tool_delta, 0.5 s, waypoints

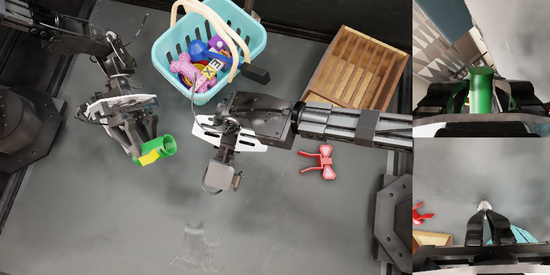R 43 662 182, 0 100 0, -97 0 24, 9. L -120 556 140, 34 28 -90, 49 76 42, 38. Camera 700, -1 96 29, 100 1 0

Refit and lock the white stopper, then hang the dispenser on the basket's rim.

R510508446491508505491 L500500500500500500462
